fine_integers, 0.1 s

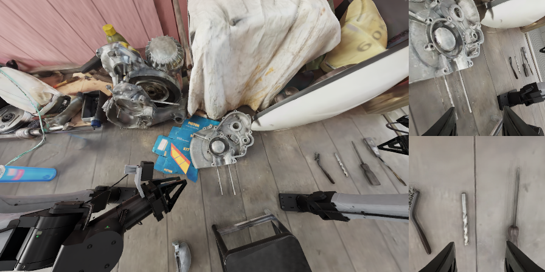R 231 -698 170, 12 3 -99, 17 -99 -1, 41. L 77 84 251, 52 -71 -47, -17 -63 76, 39. Camera 92 3 612, 34 3 -94, 3 -100 -2
23058,-69833,16998,-31059,-2603,-1953,4093,7680,8419,25067,21381,1080,7112,3878

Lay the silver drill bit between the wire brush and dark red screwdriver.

23715,-69906,17632,-30991,-2729,-2485,4196,7698,8427,25078,21369,1092,7106,3918
